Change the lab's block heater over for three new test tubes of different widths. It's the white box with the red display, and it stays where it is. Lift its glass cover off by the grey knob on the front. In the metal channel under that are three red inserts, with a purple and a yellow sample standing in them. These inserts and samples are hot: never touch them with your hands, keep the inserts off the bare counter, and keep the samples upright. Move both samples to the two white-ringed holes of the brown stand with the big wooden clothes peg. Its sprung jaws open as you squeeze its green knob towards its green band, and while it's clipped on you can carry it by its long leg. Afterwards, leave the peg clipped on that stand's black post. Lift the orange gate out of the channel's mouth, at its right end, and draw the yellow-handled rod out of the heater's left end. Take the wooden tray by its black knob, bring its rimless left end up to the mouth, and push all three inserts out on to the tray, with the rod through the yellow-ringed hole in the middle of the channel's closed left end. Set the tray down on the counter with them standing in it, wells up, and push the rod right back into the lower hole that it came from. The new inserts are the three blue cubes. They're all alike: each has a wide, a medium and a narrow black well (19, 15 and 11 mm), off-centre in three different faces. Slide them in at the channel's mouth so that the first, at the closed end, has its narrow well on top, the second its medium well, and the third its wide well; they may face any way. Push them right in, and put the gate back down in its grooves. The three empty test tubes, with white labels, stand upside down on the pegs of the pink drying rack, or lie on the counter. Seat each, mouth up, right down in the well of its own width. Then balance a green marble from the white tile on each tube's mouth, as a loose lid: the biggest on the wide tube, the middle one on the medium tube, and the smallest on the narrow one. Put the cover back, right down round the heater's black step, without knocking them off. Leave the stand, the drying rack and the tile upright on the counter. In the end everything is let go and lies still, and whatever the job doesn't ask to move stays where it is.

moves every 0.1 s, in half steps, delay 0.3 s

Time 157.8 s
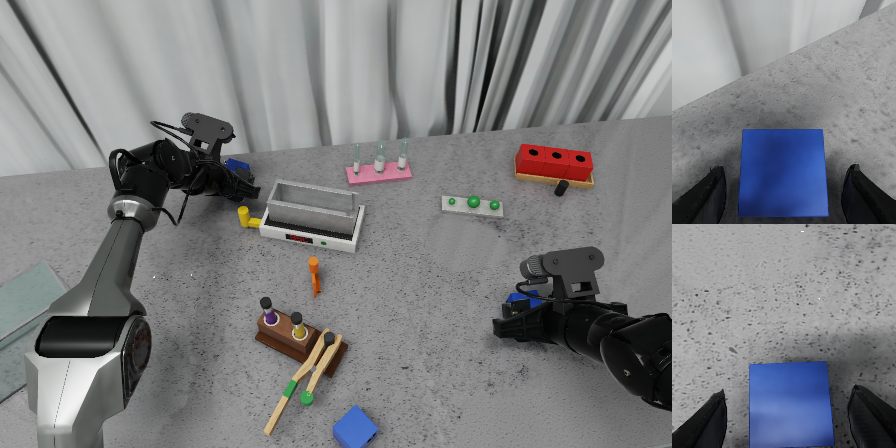C552 R569656333490577563599500516059 L456659399528571565592500460061

R500500500500500500460 L500500500500500500460
R500500500500500500460 L500500500500500500460
R500500500500500500462 L500500498500500500461
R500500500500500500462 L500500498500500500461
R500500500500500500462 L500500498500500500461
hold
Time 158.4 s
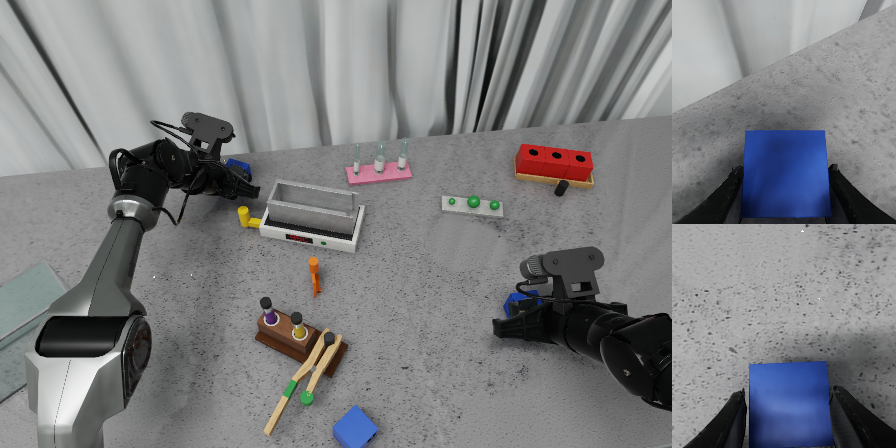C552 R569656333490577563599500516040 L456659399528571565592501460040

hold
hold
hold
R500474500 L500476498
R500450500 L500450496
R491442505495508507490 L502426486495494491490
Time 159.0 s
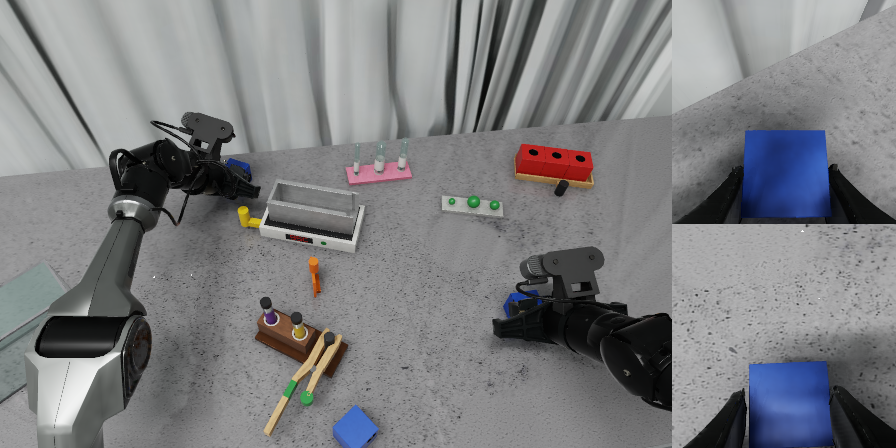C552 R569656333490577563599500516040 L456659399528571565592501460040

R484440512490516513490 L505412478494488485490
R485458510492514513490 L502436482494488487490
R480476512488516517490 L503444474492482483490
R476486513484518518490 L506448466491476477490
R470486518479524524490 L511450461487470470490
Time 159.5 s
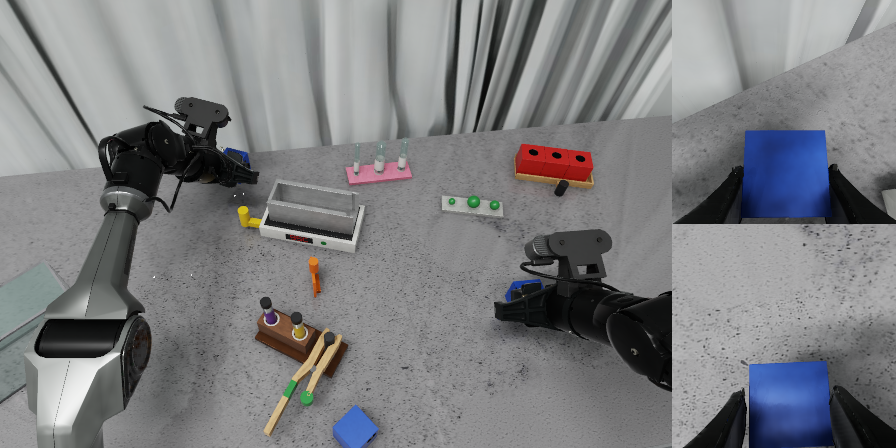C552 R568649335490579561599504510040 L457650398528571564593495464040

R465482520479526528490 L515452460486468468490
R463482520476528529490 L521462460484470466490
R463482520476528529490 L523470460482470466490
R464482518476530529490 L527478461480472463490
R466482518476530531490 L531482463478472463490
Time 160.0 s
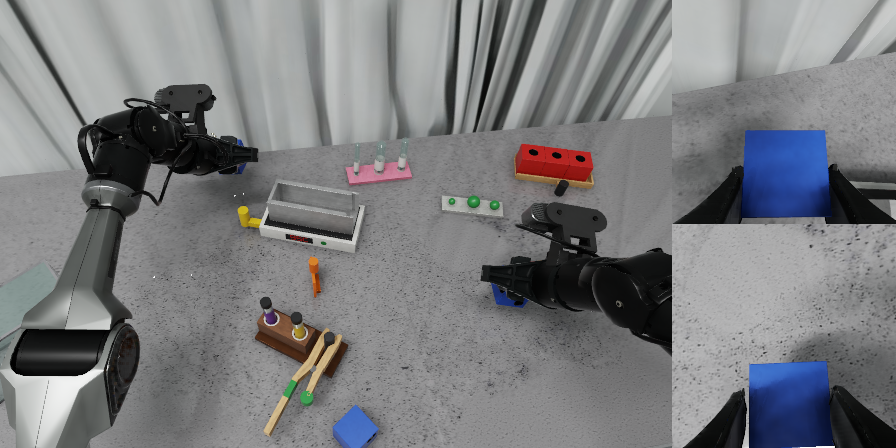C552 R563647339487584553598520492040 L458639392527571565596478483040

R466480516474530531490 L537486464479474461490
R466478514474530531490 L539492464477474461490
R464478514474530531490 L540496467477474461490
R464476512474528531490 L540498469476474463490
R464474512474528531490 L540498467474476463490
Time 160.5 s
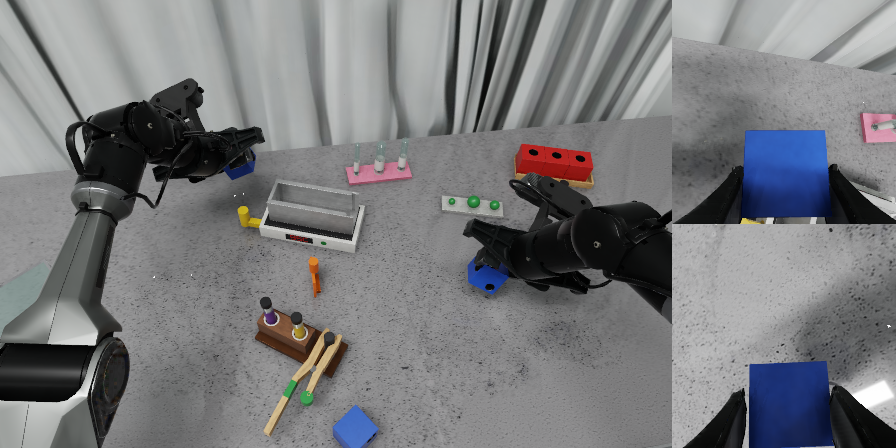C552 R555645345479589540586536464040 L464633384531572562588454510040

R463472510476528533490 L542500467474476463490
R463472508476528533490 L542502467472476462490
R461470507474528533490 L542504467472476462490
R459470505474528535490 L540504467470476464490
R459468505474528535490 L541504465470476464490
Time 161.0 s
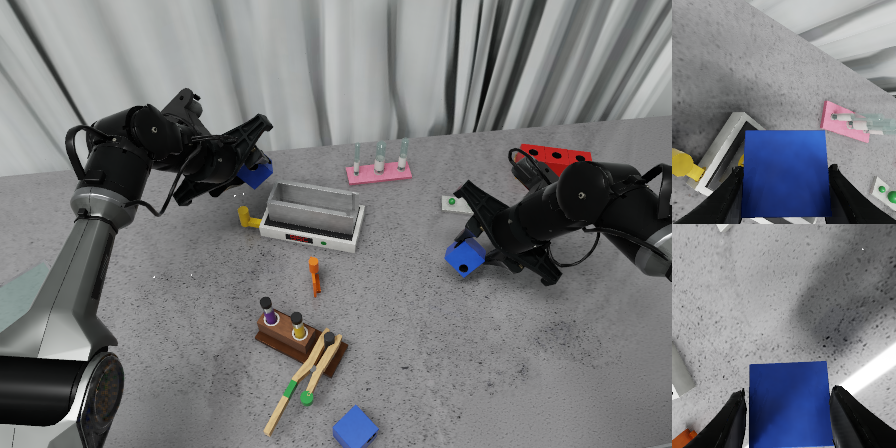C552 R548644351469590531567544440040 L472630377536573558570438534040

R457466503474526535490 L541504465470476464490
R457464503474526535490 L541506463468476464490
R455462503473526537490 L541506465468476464490
R454462500473526537490 L540506467466476464490
R454460500473526537490 L540506467466476466490
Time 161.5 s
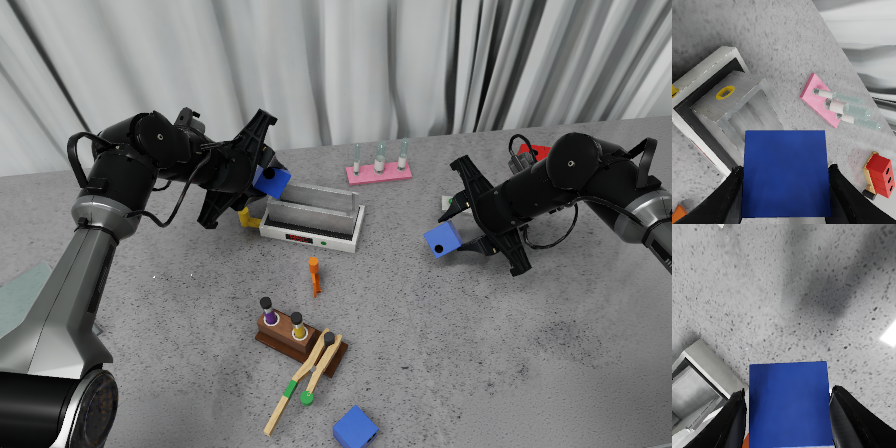C552 R541643357458587525542543420040 L479629370542574553547433557040

R452460498475524537490 L541506465464476465490
R452458498475524539490 L541508463464478465490
R452458500475524539490 L539508460462478465490
R451458502475524539490 L539510460462478467490
R451458504475524539490 L539510462460478467490
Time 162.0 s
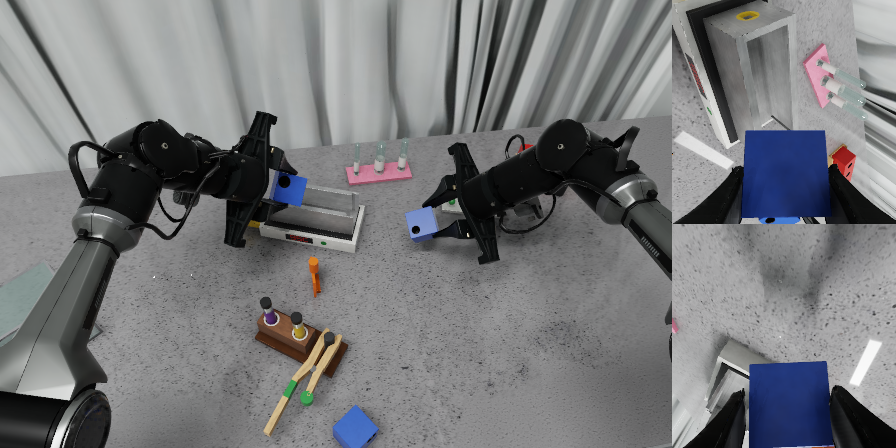C552 R535643362448583521517534408040 L484627364547574548523437574040

R451462506475524541490 L529512473471486476490
R449466506473524541490 L520514484480494485490
R449468506473522543490 L513518494487500492490
R449466504475522541490 L513518495489502495490
R458454495484512534490 L513518495491502495490
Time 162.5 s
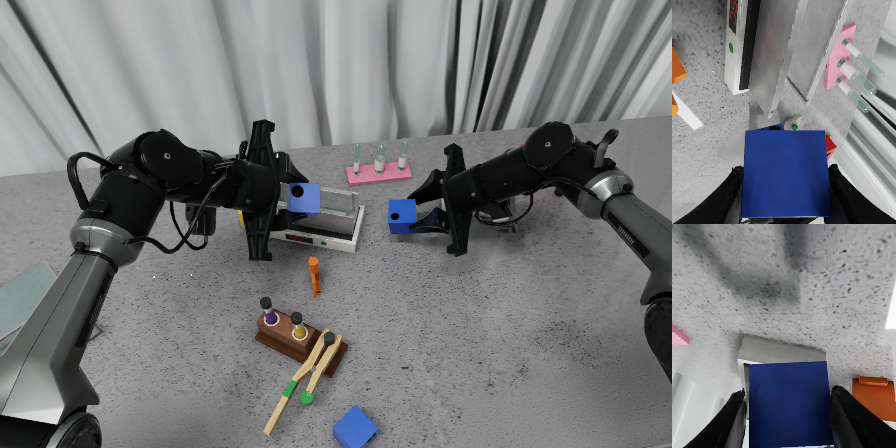C552 R528647368436575519488515402040 L489625358553573543499450586040

R469446486493504525490 L511518495491502495490
R475442477498496518490 L510518497491502495490
R477440473500494516490 L506518497492502497490
R479440471500494516490 L504514498494502499490
R479442471500492516490 L500508498
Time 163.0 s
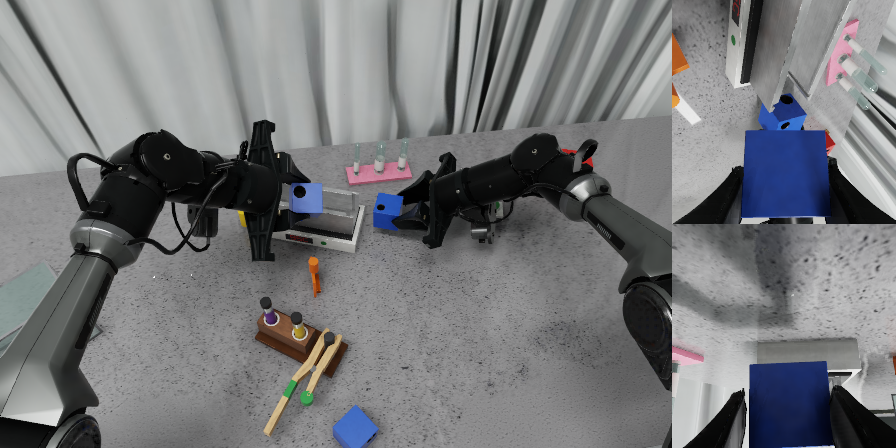C552 R524650372430569520474503403040 L490625358555572542498451587040

R481446474501492512490
R487460478501492508490
R492476485500494504490
R495488493
R498494498
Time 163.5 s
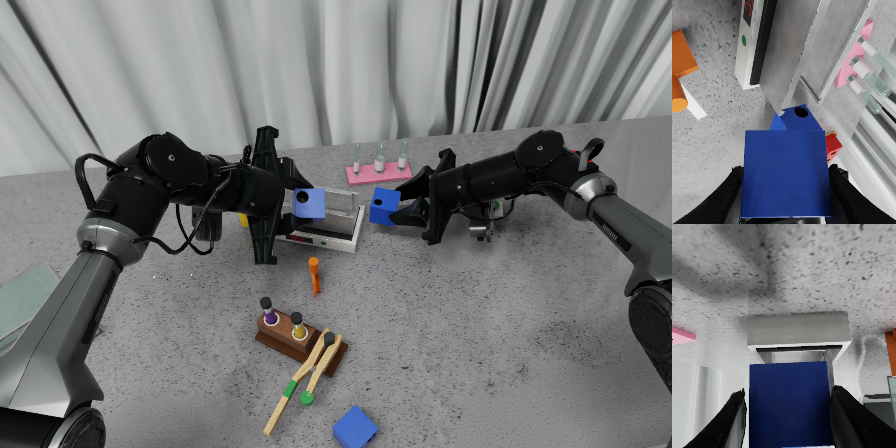C552 R523645370427565520475501403040 L491627357555573540499453588040

R494508503
R489516505
R485522506
R489524507
R491528507
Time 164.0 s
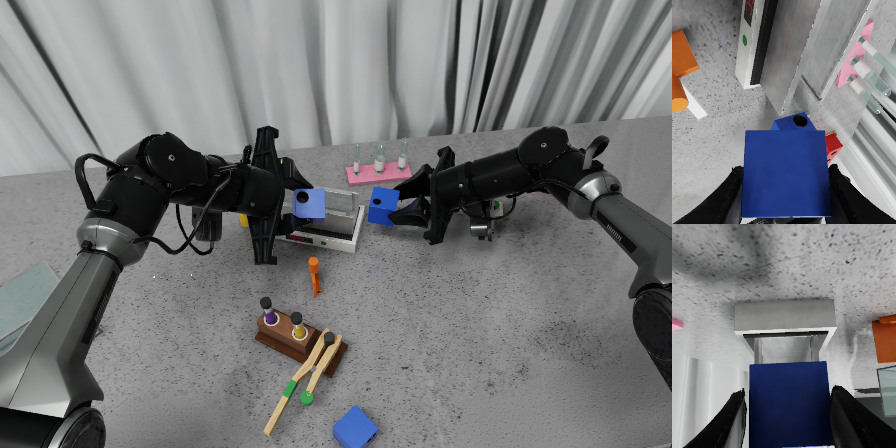C552 R522643369425564518477501403040 L491627357555574539499453588040

R493532509
R491534507
R491536507
R491536505
R496532503
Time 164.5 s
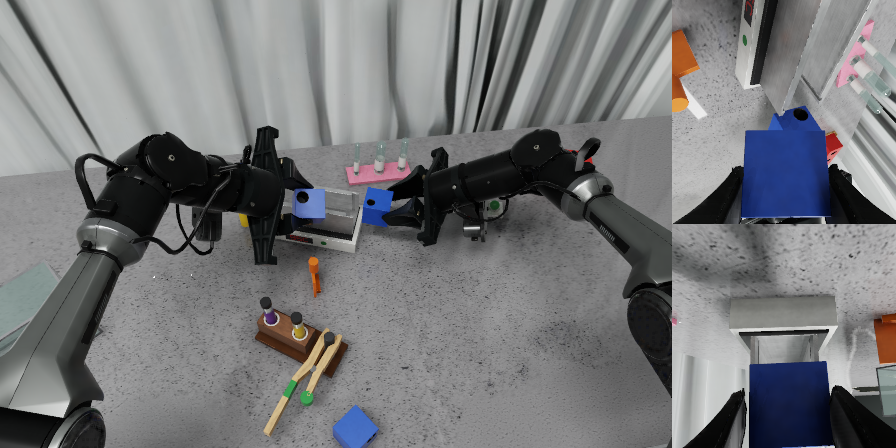C552 R519644369425563518477501403040 L491627357555574539499453588040

R498526504
R500522504
R500520502
R500520502
R500520502
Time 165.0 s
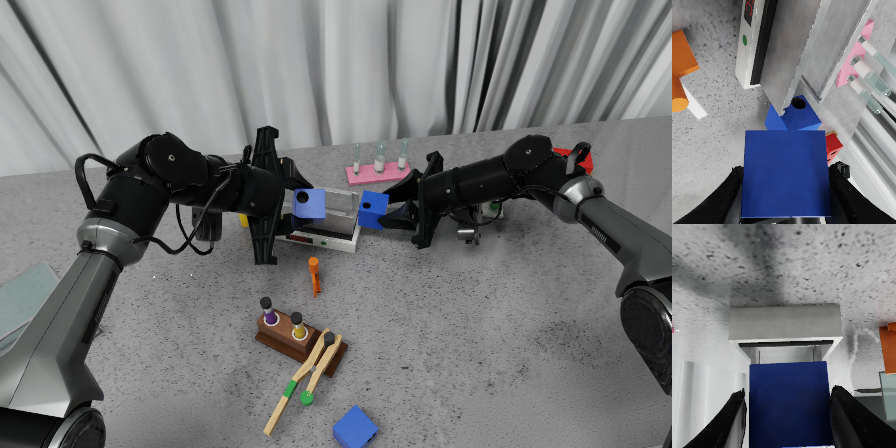C552 R518646370425563519477501403040 L491627357555574539499453588040

R500518502
R500512500
R500504500
hold
hold
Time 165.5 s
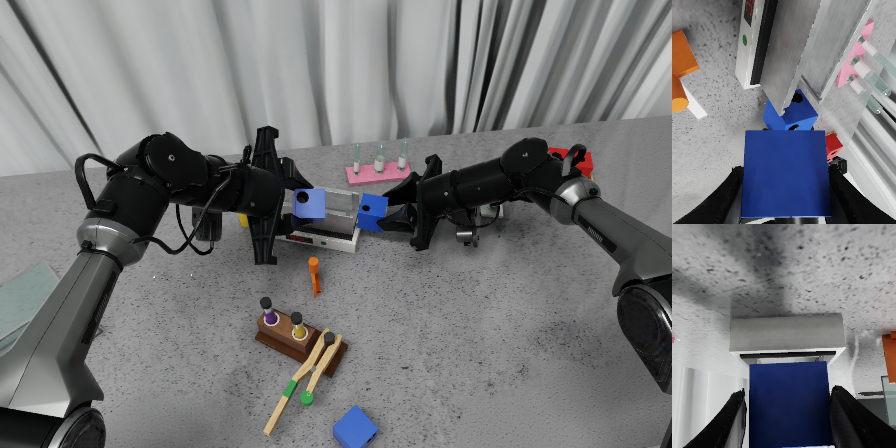C552 R518649370426564518477501403040 L491627357555574539499453588040

hold
R494504501
R490506503
R490506503
R487502505
R485500506
R487496506
R491494507
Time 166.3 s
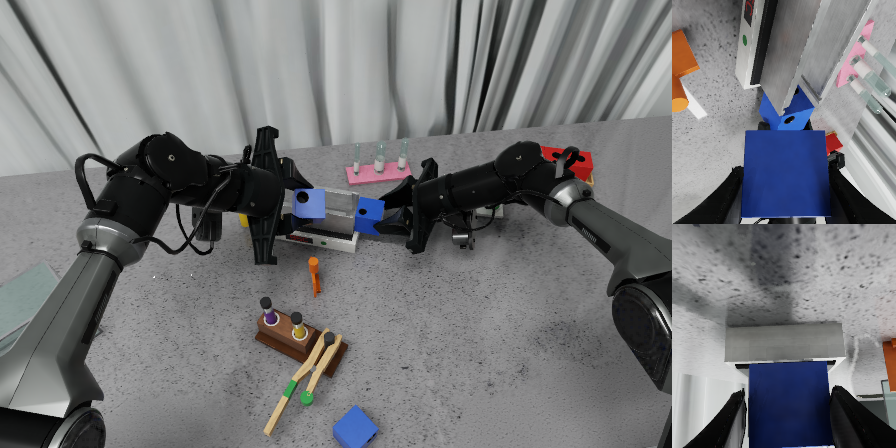C552 R517651370426565518477500403040 L491627357555574539499453588040

R496492503
R496498503
R496504503
R498504504
R498504502
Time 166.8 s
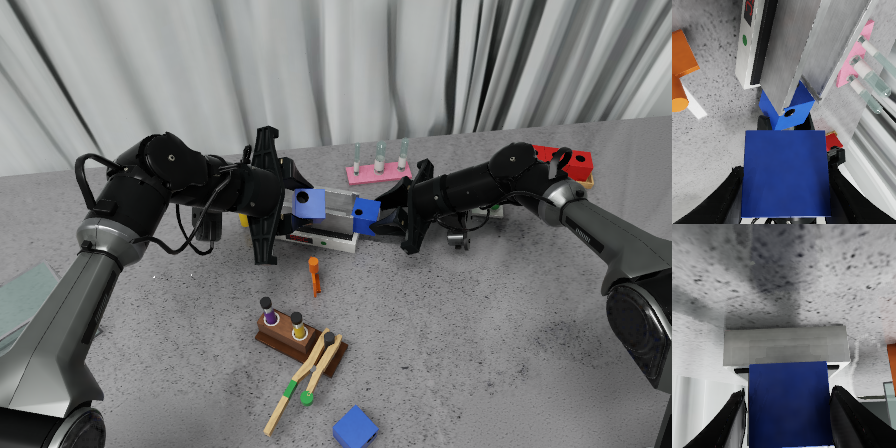C552 R515651370426565518477500403040 L491627357555574539499453588040

hold
hold
hold
hold
hold
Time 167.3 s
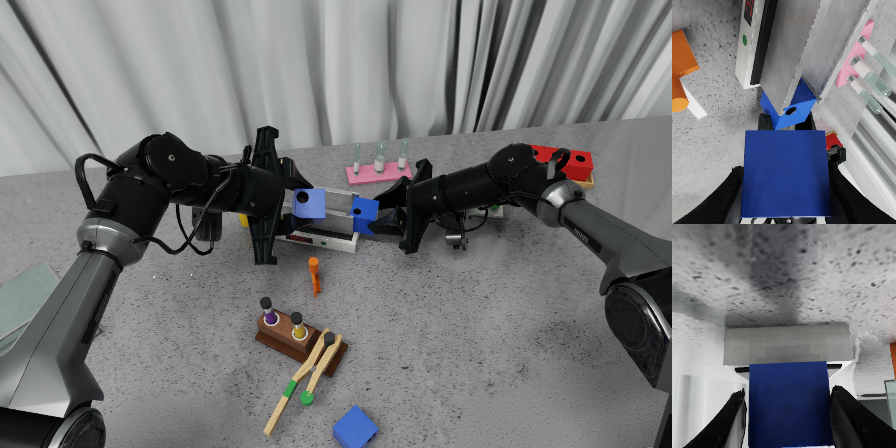C552 R515651371425564519477501403040 L491627357555574539499453588040

hold
R498504500
R496506502
R492506503500500502490
R487506505
R485504504
R485504504
R483504506
R485504504
R489502505
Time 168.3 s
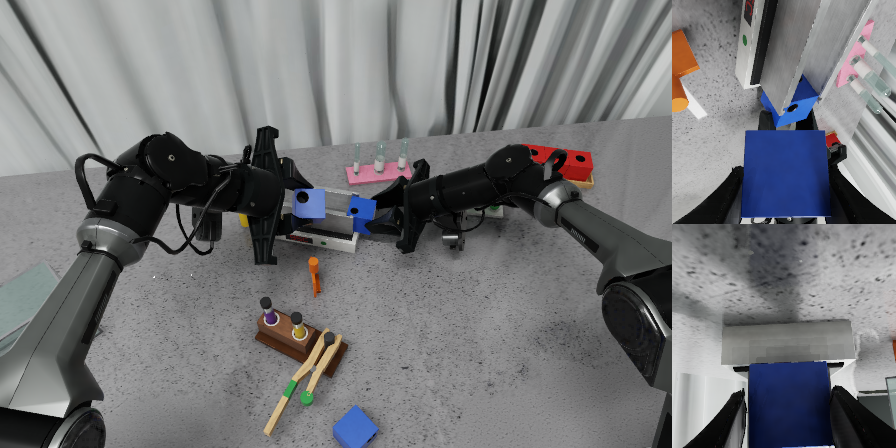C552 R513651371424563519476500403040 L491627357555574539499453588040

R492500503
R496500503
hold
hold
hold
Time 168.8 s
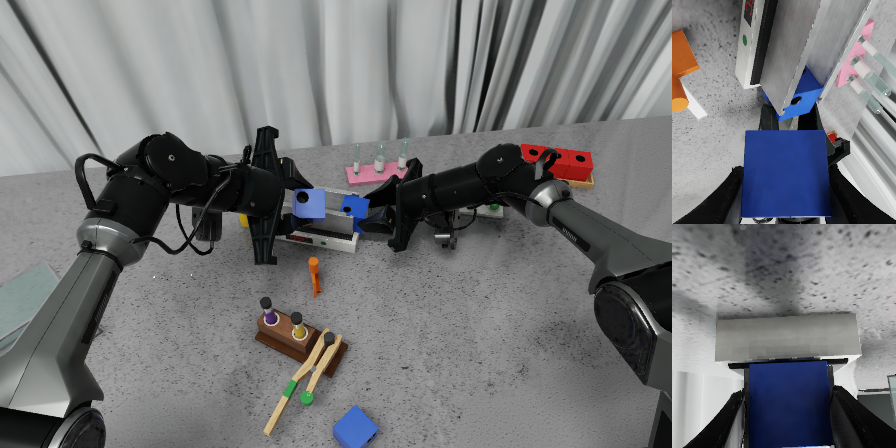C552 R511651372424563519476500403040 L491627357555574539499453589040

hold
hold
hold
hold
hold
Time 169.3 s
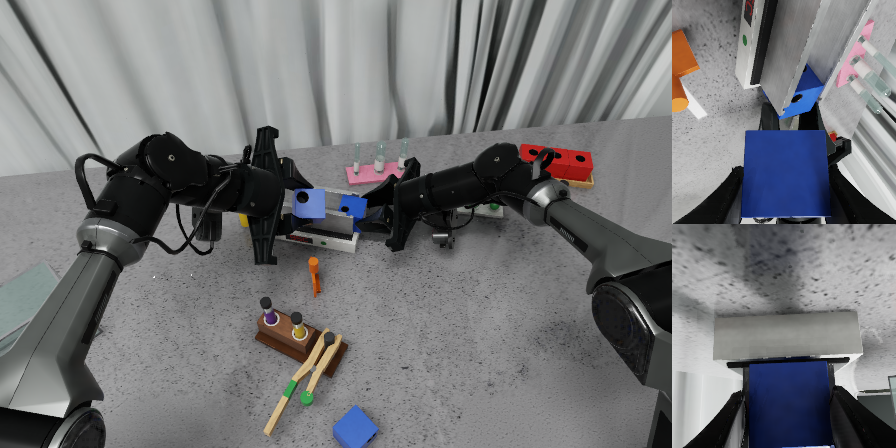C552 R510651372425563519476500403040 L491627357555574539499453589040

R500500500500500500516
R500502500500500500516
R500502500500500500513
R500496500
R500492500
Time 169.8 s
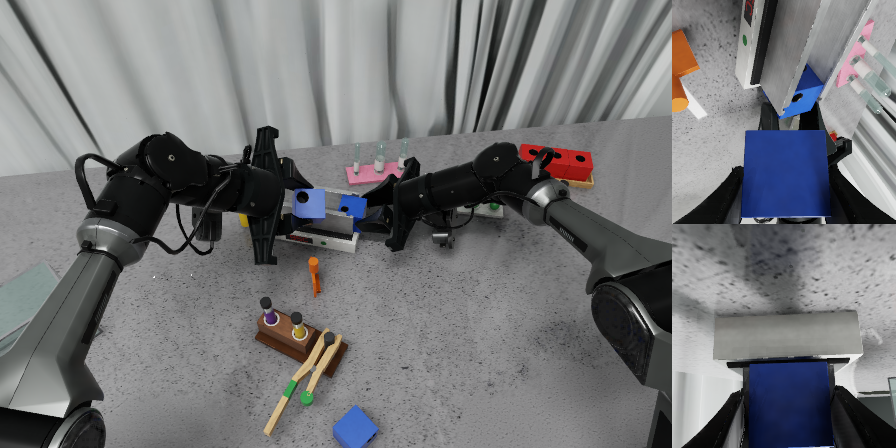C552 R510652372425563518476500403047 L491627357555574539499453589040

R500492500
R500494500
R500494500
R521492494
R539490491
R558490487
R564490484
R566492474496504498508 L531500492495502495490
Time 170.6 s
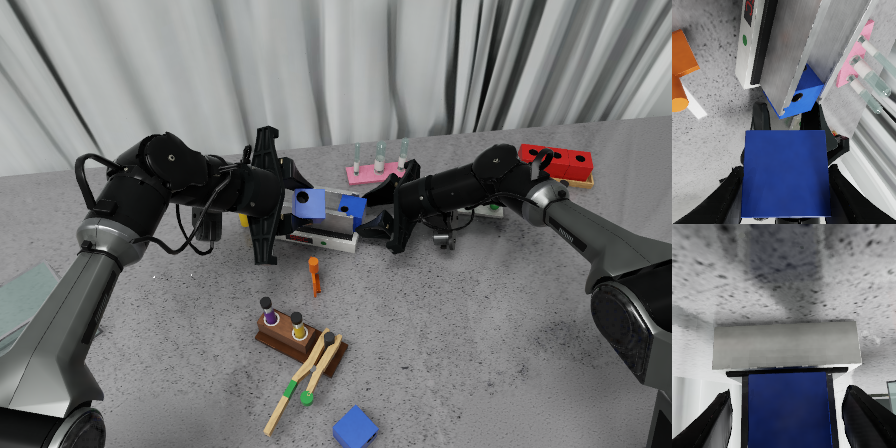C552 R511653371425564518477501403054 L491627357555574539499453589040

R565494464495506495508 L560498483489506491490
R548498468494504497500 L560498483489506491490
R552504466495504495500 L571502476487508490490
R561508461493506493500 L576506475485508490490
R572508454493508491500 L586506470483508490490
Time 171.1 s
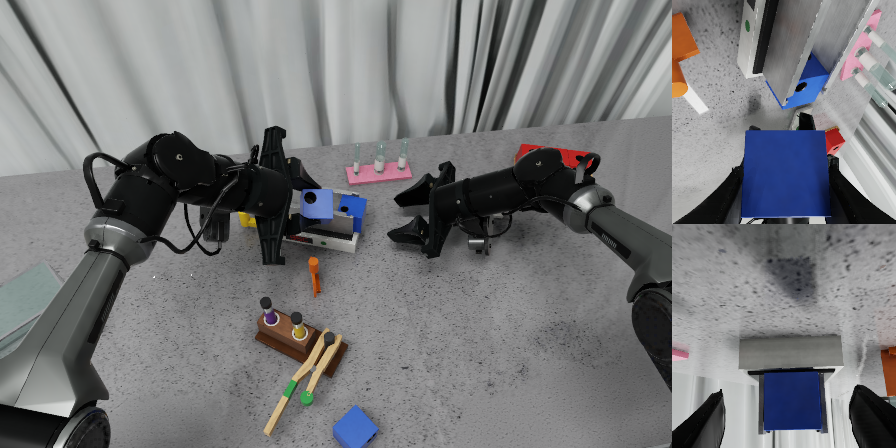C552 R524650368427565522473502404061 L495627356557573537499456590040

R555508464493504493500 L567504476485506492490
R555510464493504491500 L566510472485506492490
R559514459491506491500 L570514468483508492490
R570516452491508491500 L581518464481510492490
R555516462491506493500 L566514470485508492490
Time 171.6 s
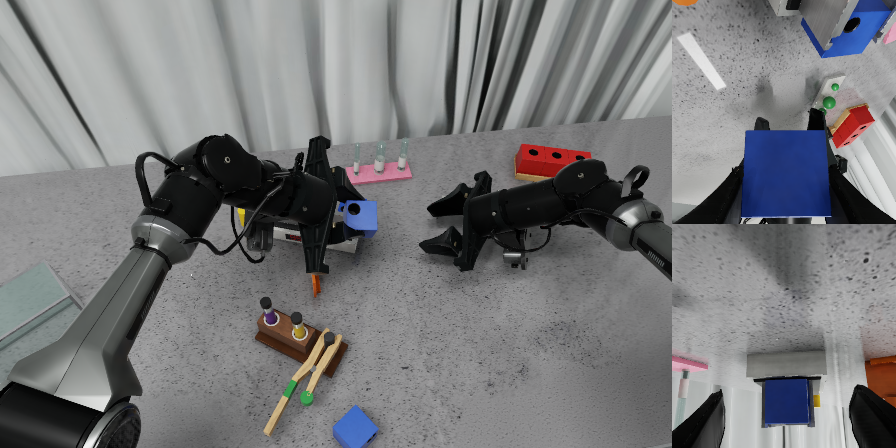C552 R536649362432568525467502405061 L509628352563573528500464593040

R555516462491506493500 L562520467485508494490
R561518459489506493500 L565526466483508494490
R572520452487508490500 L575532461479510493490
R555520462489504493500 L560524467483508494490
R553522460489504495500 L557528465482508496490
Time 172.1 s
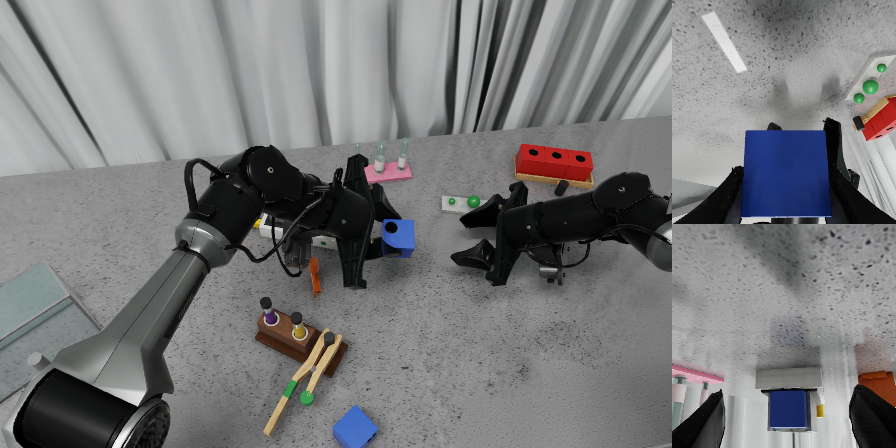C552 R549648355438573529461504408061 L523633346567573516504475597040

R560522457487506494500 L555532458482510496490
R570524452487508492500 L564538453480510496490
R553522462489506493500 L551528462484508496490
R527524473488502497500 L549532458482508496490
R510524483488498499500 L550532456482508496490
